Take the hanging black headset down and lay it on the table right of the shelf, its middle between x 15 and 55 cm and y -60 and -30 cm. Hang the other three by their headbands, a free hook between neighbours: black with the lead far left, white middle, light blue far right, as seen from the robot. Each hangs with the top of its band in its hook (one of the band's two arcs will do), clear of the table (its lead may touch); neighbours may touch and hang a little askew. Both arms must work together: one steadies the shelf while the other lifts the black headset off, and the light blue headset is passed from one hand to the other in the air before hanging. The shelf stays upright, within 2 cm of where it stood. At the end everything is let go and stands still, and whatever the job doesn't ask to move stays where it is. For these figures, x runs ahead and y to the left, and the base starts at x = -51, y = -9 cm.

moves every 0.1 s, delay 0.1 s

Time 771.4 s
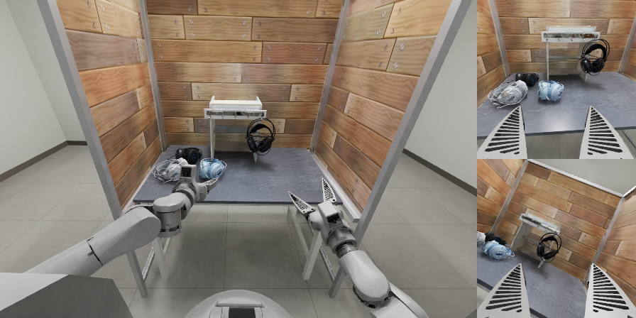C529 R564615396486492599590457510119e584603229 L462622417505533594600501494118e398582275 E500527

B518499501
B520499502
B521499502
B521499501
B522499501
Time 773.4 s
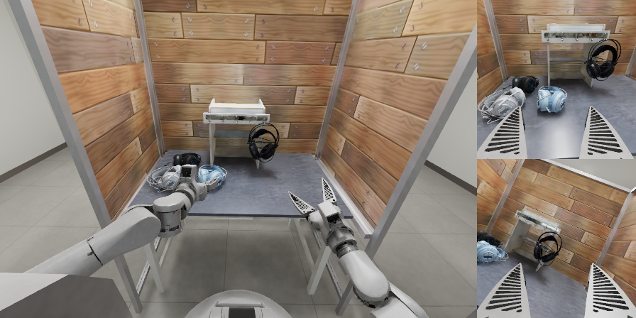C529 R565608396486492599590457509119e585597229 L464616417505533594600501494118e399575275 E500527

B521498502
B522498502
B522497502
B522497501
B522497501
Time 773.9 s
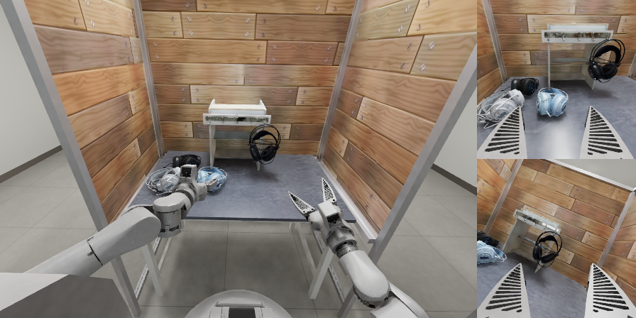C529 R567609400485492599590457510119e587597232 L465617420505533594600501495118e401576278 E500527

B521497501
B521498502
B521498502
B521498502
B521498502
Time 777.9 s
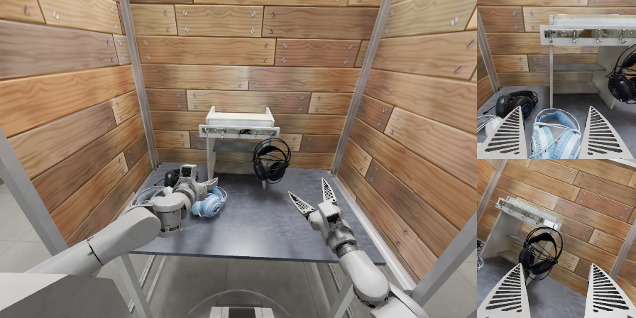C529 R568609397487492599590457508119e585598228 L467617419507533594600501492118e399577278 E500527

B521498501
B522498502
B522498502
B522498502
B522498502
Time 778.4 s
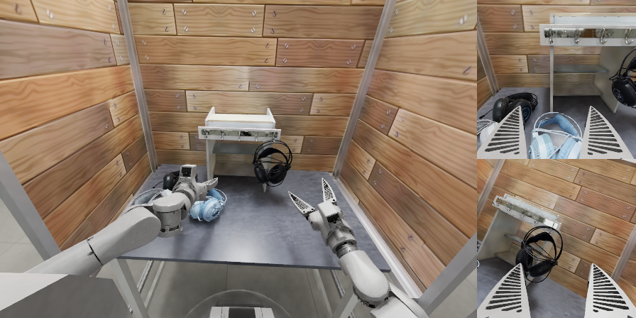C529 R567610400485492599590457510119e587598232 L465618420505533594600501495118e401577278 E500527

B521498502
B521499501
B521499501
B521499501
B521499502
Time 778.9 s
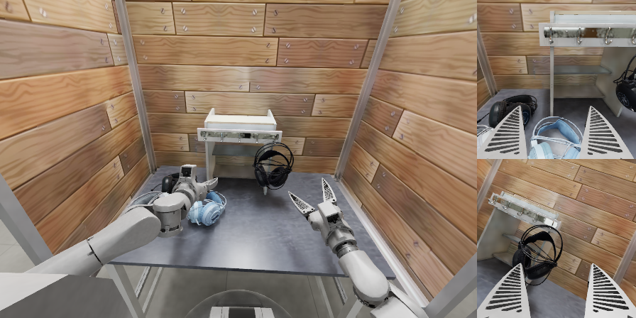C528 R568609399486492599590457509119e587597231 L466617420505533594600501494118e401576278 E500527

B521499502
B522499502
B522499502
B522499502
B522499501
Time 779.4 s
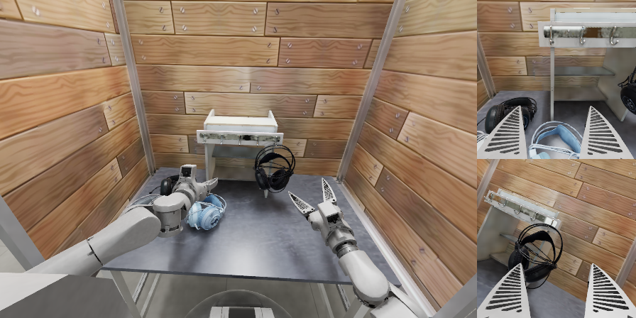C529 R569610399486492599590457509119e589599231 L468618420505533594600501494118e403577278 E500527

B521499501
B521499502
B521500502
B521500502
B522500502
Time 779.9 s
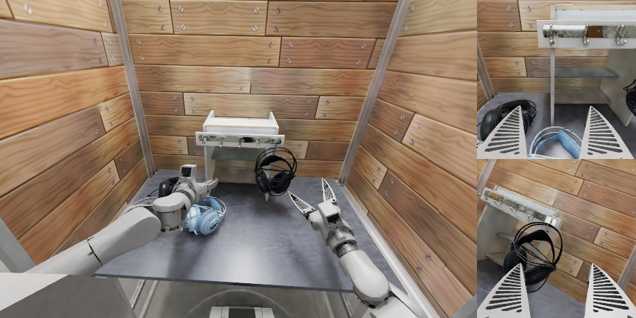C529 R567607399486492599590457510119e587595231 L465615420505533594600501494118e401574278 E500527

B522500501
B522500501
B522500502
B521500502
B521500502
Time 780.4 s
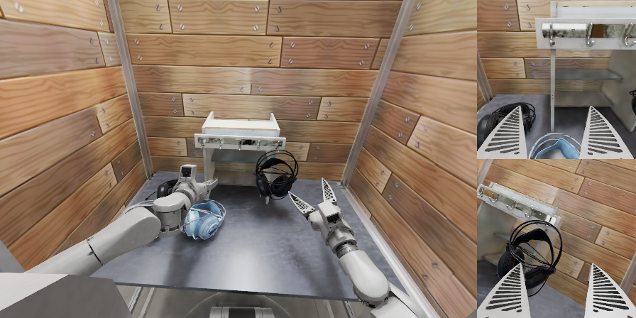C528 R566611399487492599590457508119e584599231 L465618421506533594600501493118e398578280 E500527

B521501502
B521501502
B522501502
B522501501
B522501501
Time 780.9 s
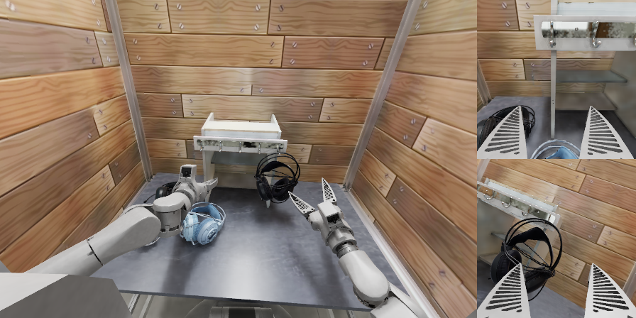C529 R567610399486492599590457509119e585599231 L465618421506533594600501493118e400578279 E500527

B517501501
B511501501
B507501501
hold
hold
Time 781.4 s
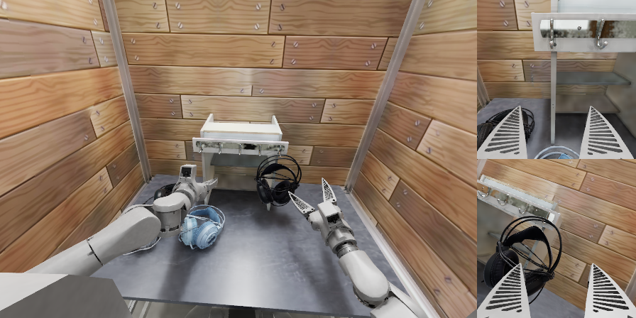C529 R567610397485492599590457510119e589598230 L466618418504533594600501495118e402577275 E500527

hold
hold
hold
R498500507500500500460 L500503506499499500460
R496499513499500499460 L499506512499499500460
R494498521499500499466 L499510521500499500460
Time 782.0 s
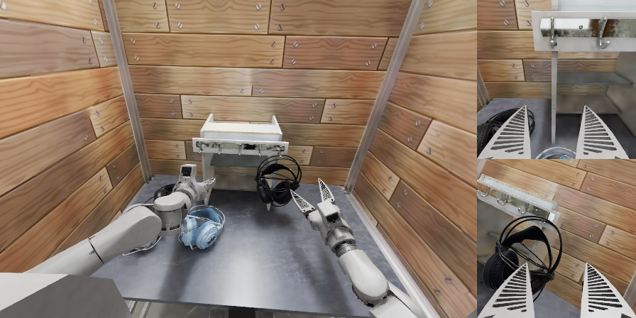C529 R566609399486492599590457509074e585598231 L464618420504534594600501495075e401576278 E500527

R493498525499499499490 L499510526500499500475
R496498518499500500495 L500504520500499500483
R497498516 L501501517
R496500516 L502505516
R498499512 L501503512
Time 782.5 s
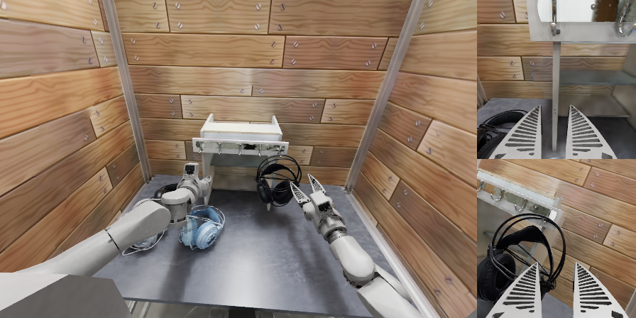C529 R564608407486493599590457510063e584599238 L464622428503535594600501496049e405577283 E500527

R498499511 L501501511
R498501512 L501502511
R499501512 L501502511
R499500509 L501501508
R498500507 L502500507
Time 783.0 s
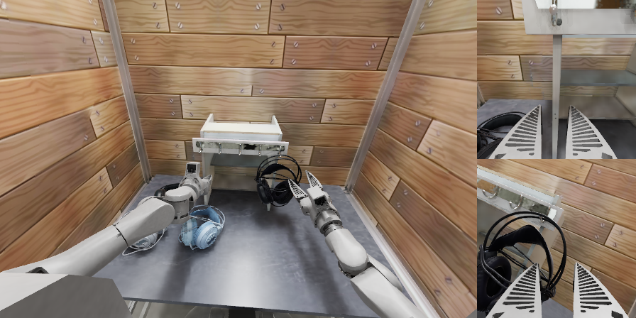C529 R563607412486493599590457510063e582600243 L464623433503535594600501496049e408577286 E500527

R498501507 L502501507
R498502508 L501501507
R499501508 L501501507
R499501507 L502500506
R499501504500499499460 L502500504501500500460
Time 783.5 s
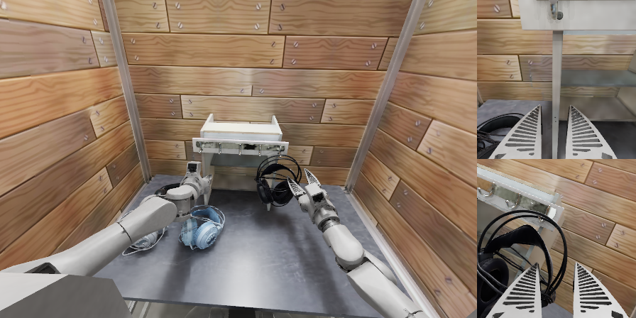C529 R563607415486493599590457510063e582600246 L464624436503535594600501496049e409577288 E500527

R499501502499499500460 L501499502501500500460
R498500501500500500460 L501500501500500500469
R499499501500500500468 L501500501500500500487
R500499501500500500468 L501500501500500500487
R500499500500500500468 L501500501500500500487
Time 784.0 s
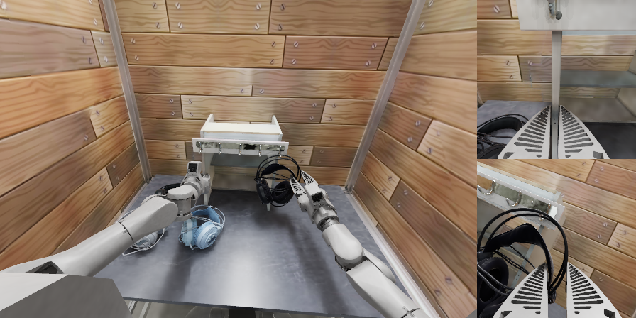C529 R562608416486494599589456510033e582600246 L465624436503534594600501496013e410577289 E500527

hold
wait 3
R500492500
R500484500
R499486488
R499493476
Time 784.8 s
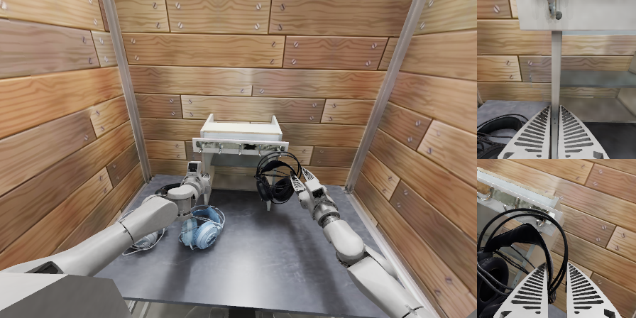C529 R562603415486493599589456510033e582600245 L465624437503534594600501496013e410577289 E500527

R499500472
R500502475
R500503479
R500503484
R500501489
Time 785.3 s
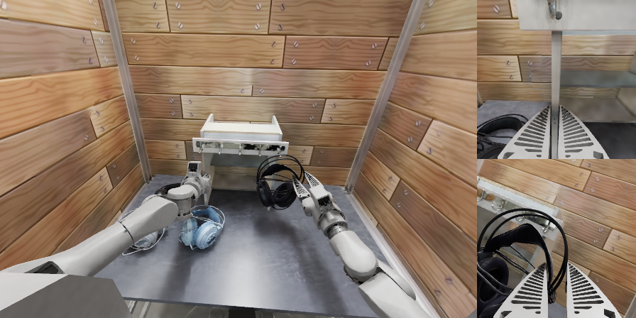C529 R561602404485494599590457511033e585599235 L465624437503534594600501496013e410577289 E500527

R501500491
R501499492
R500499492
R500498493
R500498493
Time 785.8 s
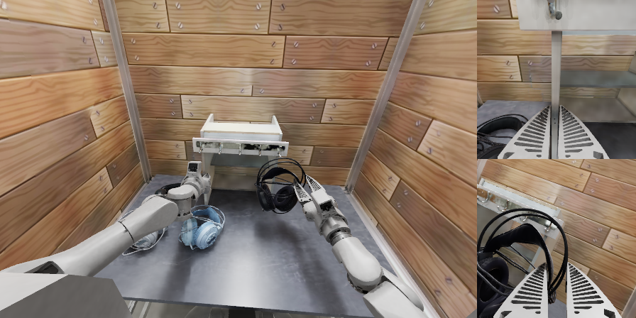C529 R561603400486494599590457511033e585598230 L465624437503534594600501496013e410577289 E500527

R500498493
R500498494
R500498497
R500498499
R500497500
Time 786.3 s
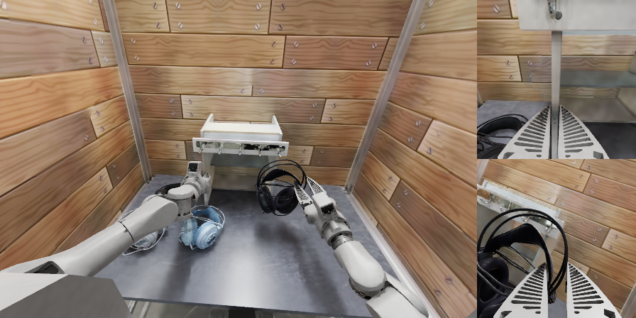C529 R561603397486494599589457511033e586597228 L465624437503534594600501496013e410577289 E500527

R500498500
hold
hold
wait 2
R503503501498499500490 L500500500500500500537
R505506502495498500490 L500500500500500500537
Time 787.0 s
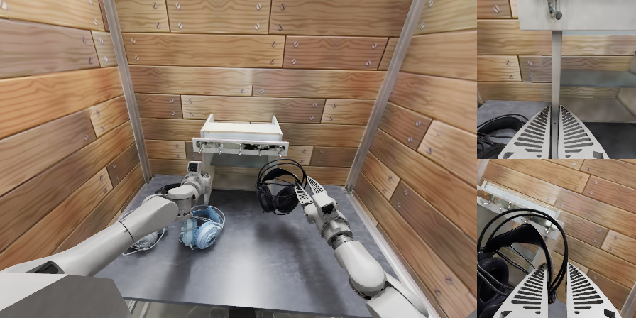C529 R562602397485494599589456511033e587596228 L465624437503534594600501496019e410577289 E500527

R511514503490496501490 L500500501500500500530
R514519504486494501490 L500500500500500500507
R518522504483494501490 L499499496
R518523503481493501490 L499498491
R518522503480493500490 L498496484
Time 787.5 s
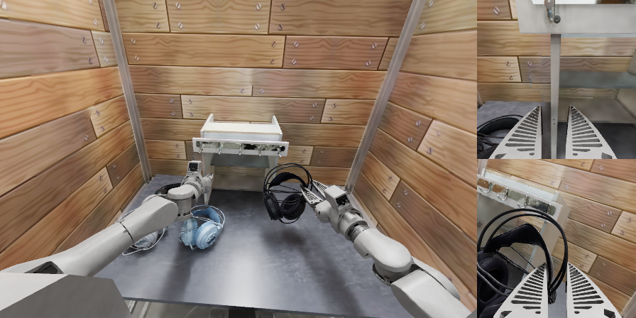C529 R570611399476518595589464529034e596593232 L465623435503534594600501496048e408577287 E500527

R518519504481493500490 L498495478
R518517504481494501490 L497494471498501501519
R520518503480495501490 L497494465497501501519
R521516502480496500490 L494496464494504502511
R522513502481497500490 L493500465491507502500
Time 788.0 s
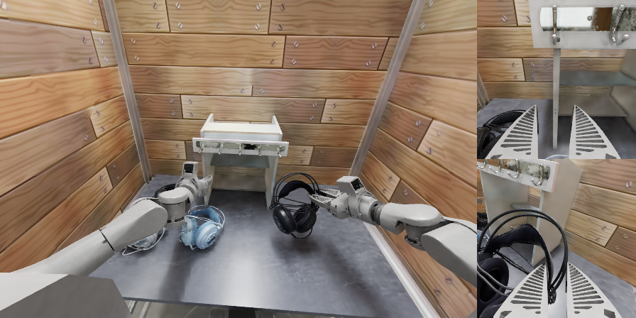C529 R579622399466549581585480548034e608586246 L464619422505538593600501494066e401574280 E500527

R522511501481497501490 L490502472490508504500
R521512500480498501490 L491506476490508504500
R522510499480499501490 L490506482490507504500
R523507499481500501490 L489507484489506504500
R523506498481501501490 L489505487489506504500
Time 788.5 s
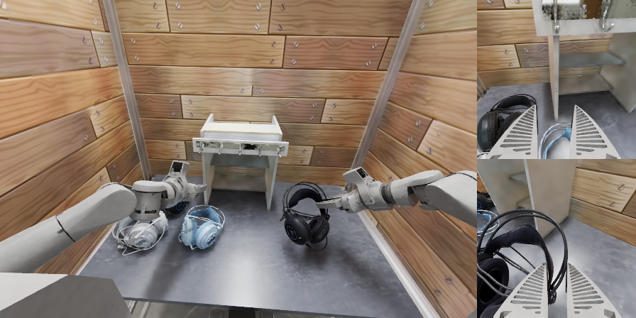C529 R587631396462571559583499555034e616576265 L460621411513553584598504482066e391565276 E500527

R523505498481502501490 L489504489489506504500
R523505499482504500490 L488506491489505504500
R521504499483505500490 L487506492489504504500
R515508499483507499490 L488508492489504504500
R511510500484508498490 L489511493489504504500
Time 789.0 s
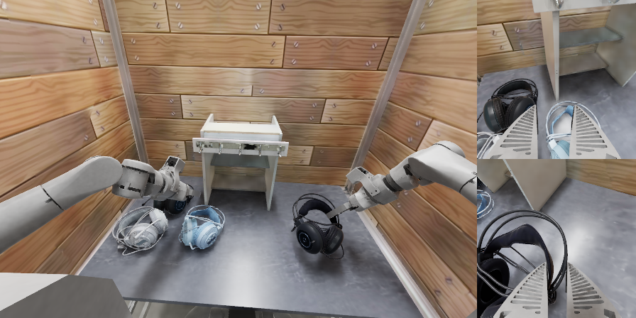C529 R598642390465588532586517548034e615566285 L455625404517569570596505472066e389556281 E500527

R503510501487507498490 L490515495489504504500
R500511502491506498490 L492518497489504503500
R497513501495503500490 L494521501489503503500
R496513500 L495520505491502504500e511488528
R496509500499500501490 L499513506494501502500e508486522
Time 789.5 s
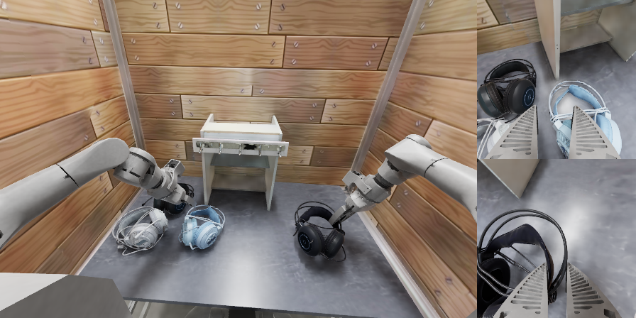C529 R601650389471594519591520537033e607563298 L451639401515585551593506463066e392552291 E500527

R496510499 L498505510497500501500
R497512499 L499506509497500501500
R498512498e500500501 L501509505497500502500
R499511496e501499500 L501507504497500502500e506490514
R502508498 L500506503e503487511
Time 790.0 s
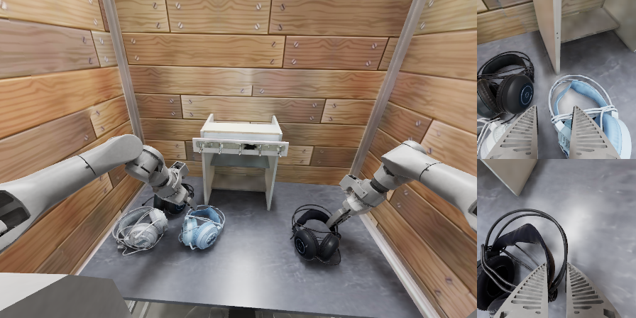C529 R600655390470594519590521538032e605564299 L451644403513588546593506463066e396549298 E500527

R502507499 L497497509
R502509498 L498499506500500500500
R502511497 L499504502
R503512496 L500504502498500501500
R503511494 L500503500e502490507
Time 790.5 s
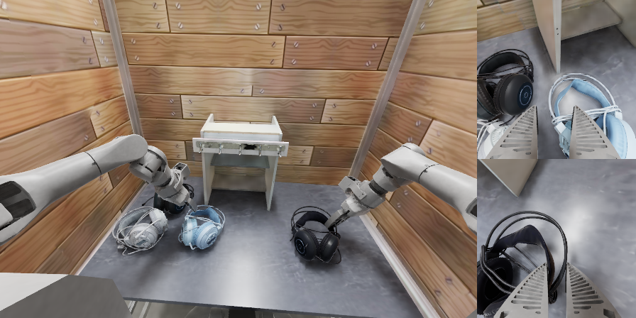C529 R599656391469593520590522538032e605564299 L451645404512589545592506462066e397546302 E500527

R503510493 Le500490505
R503509493498501499490 L497494506
R503508493497501499490 L499497503
R503508492497501499490
R502507493
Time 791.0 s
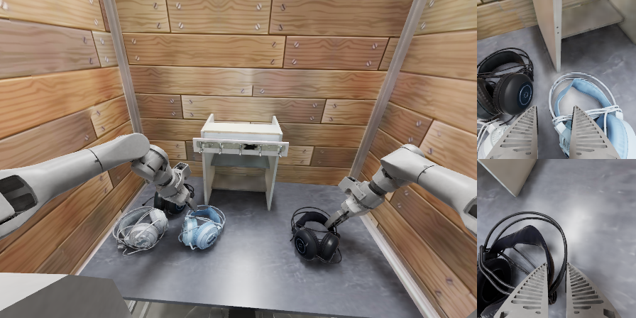C529 R600657392470593520590521538032e604564299 L451645405511589544592507462066e398544304 E500527

R502507492
R502507492
R502507492
R503507492
R503507492
R501504497499500500530 L502507505
R500500501500500500530 L503513509500501500500
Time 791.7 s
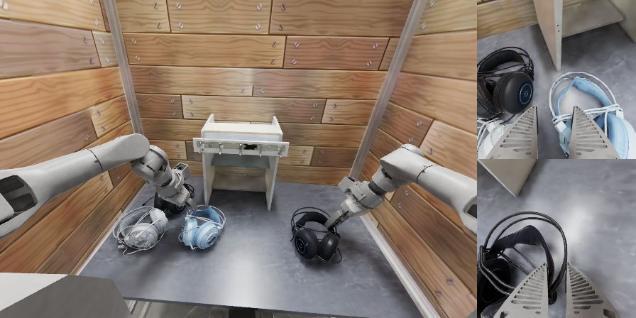C529 R600657391470593520590521538033e604564300 L451646405511589544592507462066e399544304 E500527

R499500500500500500526 L504521514
R498499501500500500505 L505525517501501499500
R501495498 L506525516
R503489496 L505523515
R505480494 L505519512
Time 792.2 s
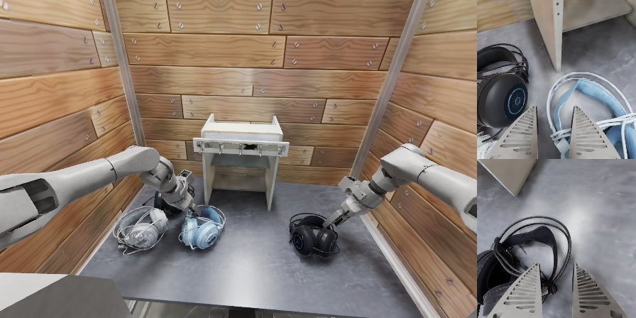C529 R601656392471593520590520538060e605564299 L453658411513589544592506461066e404547308 E500527

R506475494 L504514509
R504481495 L502508506
R503484496 L501506505
R502485495 L501506505
R502486496 L501506505
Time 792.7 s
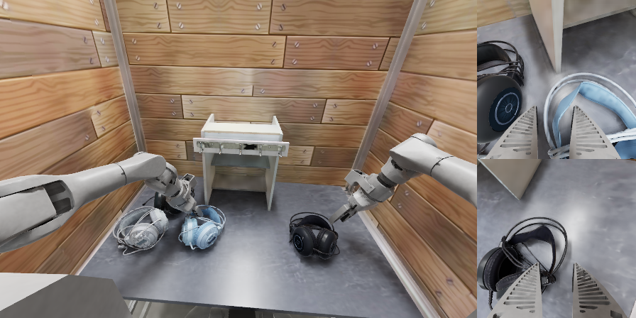C529 R604647390471594520590520538060e609561297 L454664414513589544592506461066e409549311 E500527

R501488496 L501504504
R500490496e508491499 L500503503
R499495497e506492500 L500502502
R503493500 L499501502500501500460
R501493500 L499500501500501500460
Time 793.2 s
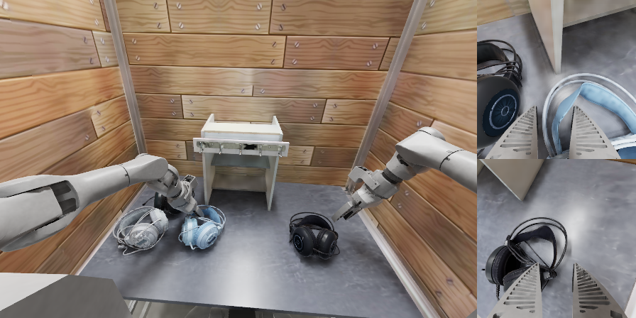C529 R605643388471594520590520538060e612558296 L455665415513589544592506461057e411549312 E500527

R500493498 L499500502500500500460
R499493497 L499500501500500500460
R499495496 L500500501500500500460
R498497497 L500500501500500500460
R497499497
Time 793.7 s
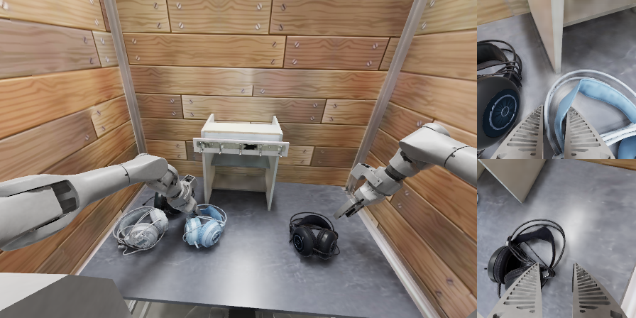C529 R606640389471594521590519538060e613556296 L455665415513589544592506460041e411549312 E500527

R497500497
R497500497
R497500497
R498500498
hold
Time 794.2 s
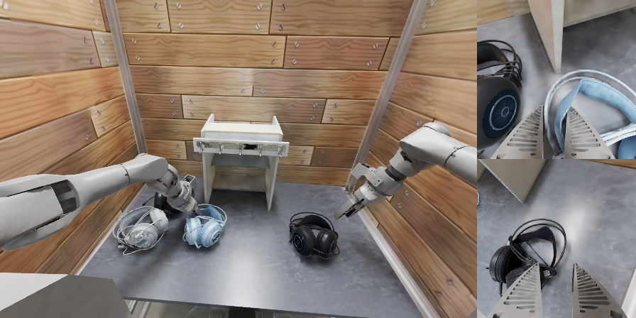C529 R606640388471593520590520538060e614556296 L455665415513589544592506460041e411549312 E500527

hold
hold
R495499502502499501521 L500491500
R491499503504497502521 L500482501
R485500504507495502511 L504471498503502500490
R479500506509494503500 L508466495507504500490
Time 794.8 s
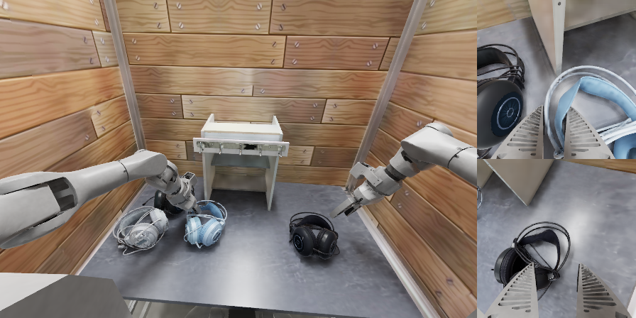C529 R602638389467592523589521541079e615557294 L455660415513588545591506460040e409548311 E500527

R486503502506496502500 L505479493505504499490
R482503502507496502500 L507484491507505500490
R471498506510495503500 L513477493511507500490
R473501502509495502500 L513480492510507500490
R473502500509496501500e508507479 L511484493510506500490
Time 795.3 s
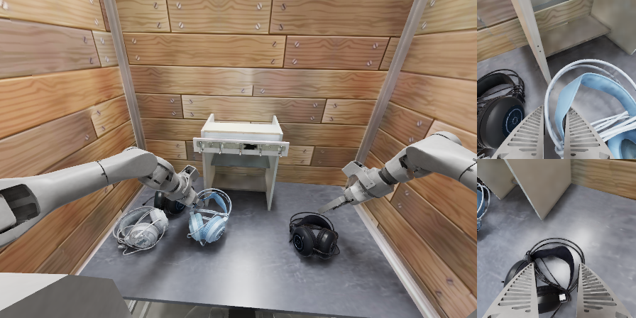C529 R589636393460585535583518552079e618562285 L461646412519580557587513452039e398546302 E500527

R469499502511497501500e507508477 L513482495511506500490
R471497503511497501500 L514483494511506501490
R468500500510497501500 L514483496511506501490
R466497501511498501500 L517482497512506501490
R467497500511499501500 L516485496511505501490
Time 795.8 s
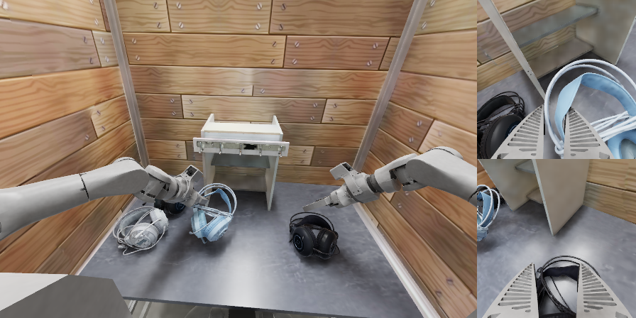C529 R575633396457576548581510558079e620567275 L467637412524568569582524447039e392546295 E500527

R466498498511499501500 L517486496511505501490
R464496497512500502500 L517484499513505502490
R467496497511500502500 L517486499512505502490
R467496495511501502500 L518487498511504502490
R466491497512502502500 L518485500513503502490
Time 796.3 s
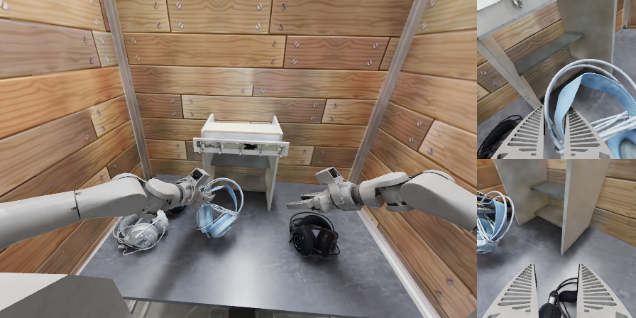C529 R558629396455564562581499559079e618573264 L474628412528553580576539448038e391549291 E500527

R470494496510502502500 L518486500512503501490
R471492496511503503500 L519487499512502501490
R469488497513504503500 L519485500513501502490
R472490495511503503500 L519488499511501502490
R471489493510503503500 L518487499511500502490
